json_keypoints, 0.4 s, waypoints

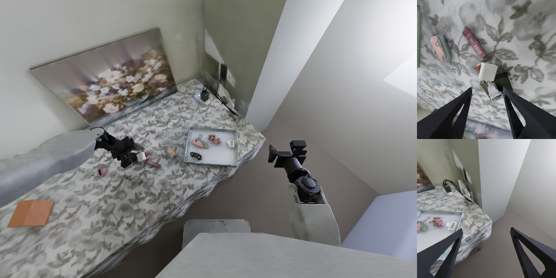R 449 -258 218, 93 -2 -37, -2 -100 1, 89. L 484 456 91, 15 -20 -97, -51 83 -24, 59. Base. Head 0 60. Camera 161 60 795, 50 0 -87, 0 -100 0
{"right": {"points": [337.8, -255.7, 262.7, 450.2, -203.5, 217.7, 448.5, -312.5, 219.2]}, "left": {"points": [465.9, 479.3, 207.4, 463.6, 488.4, 81.4, 503.8, 423.4, 100.6]}, "base": [0.0, 0.0, 0.000], "head": [0.000, 1.054]}

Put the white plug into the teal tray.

{"right": {"points": [337.8, -255.5, 262.8, 450.2, -203.3, 217.9, 448.5, -312.4, 219.4]}, "left": {"points": [468.4, 475.3, 202.7, 466.5, 483.0, 76.5, 506.8, 417.1, 97.2]}, "base": [0.0, 0.0, -0.001]}
